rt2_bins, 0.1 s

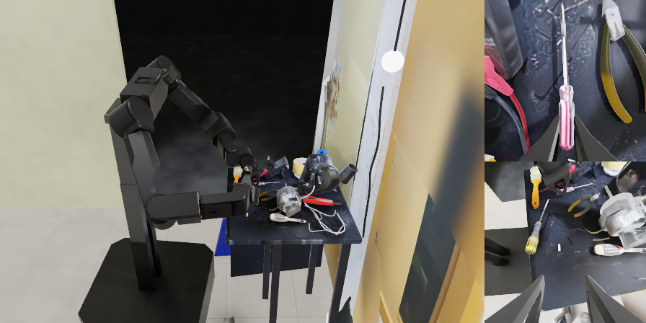R 425 -223 176, 5 71 -71, 100 -7 0, 43. L 434 61 29, 29 9 -95, 28 -96 -1, 14. Camera 551 -1548 1251, -9 82 -56, 99 11 0

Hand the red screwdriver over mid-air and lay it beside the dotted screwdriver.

0 128 128 128 128 128 128 144 121 127 137 130 127 126 255
